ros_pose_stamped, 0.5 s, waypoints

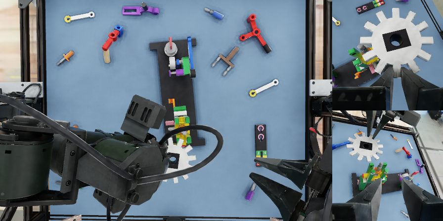R -95 -132 372, 32 73 -61, 94 -13 33, 24. L -87 43 285, -20 -45 -87, -92 39 0, 9. Camera 4 2 697, -2 3 -100, 0 -100 -3
right_pose: {position: {x: -0.0948, y: -0.1323, z: 0.3722}, orientation: {x: -0.630, y: -0.639, z: -0.413, w: 0.159}}
right_gripper: {position: 0.0236}
left_pose: {position: {x: -0.0870, y: 0.0432, z: 0.2848}, orientation: {x: 0.535, y: -0.806, z: 0.138, w: 0.213}}
left_gripper: {position: 0.0093}

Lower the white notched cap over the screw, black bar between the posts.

right_pose: {position: {x: -0.0950, y: -0.1324, z: 0.3723}, orientation: {x: -0.630, y: -0.639, z: -0.413, w: 0.159}}
right_gripper: {position: 0.0246}
left_pose: {position: {x: -0.0455, y: 0.0203, z: 0.2805}, orientation: {x: 0.627, y: -0.734, z: 0.173, w: 0.199}}
left_gripper: {position: 0.0000}
